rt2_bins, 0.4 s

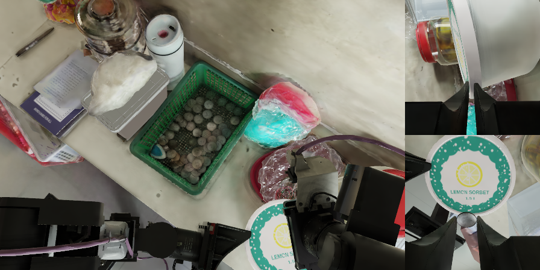R 257 -150 213, 17 18 -97, 71 -71 -1, 24. L 216 -75 97, 41 -89 -20, -7 18 -98, 6. Camera 169 -12 795, 24 18 -95, 57 -82 -1

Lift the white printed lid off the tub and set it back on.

0 128 128 128 128 128 128 192 128 129 135 128 128 128 255
